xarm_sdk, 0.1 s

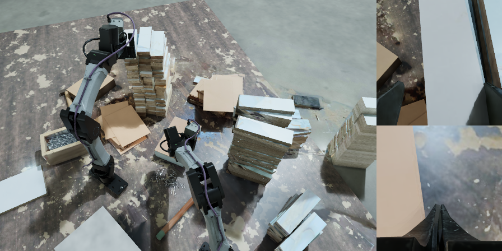R 350 66 62, 80 -3 -60, 5 -99 13, 0. L 404 493 418, 77 53 -35, 56 -83 0, 81. Camera -178 -267 1103, 48 33 -81, 58 -82 1
right.set_servo_cartesian([350.3, 65.6, 62.5, 168.0, -52.4, 12.6])
right.set_gripper_position(0)
left.set_servo_cartesian([404.5, 492.6, 417.8, -179.8, -69.8, 34.2])
left.set_gripper_position(787)

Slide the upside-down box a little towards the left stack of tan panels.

right.set_servo_cartesian([333.9, 63.7, 40.1, 166.7, -47.9, 14.1])
right.set_gripper_position(1)
left.set_gripper_position(777)
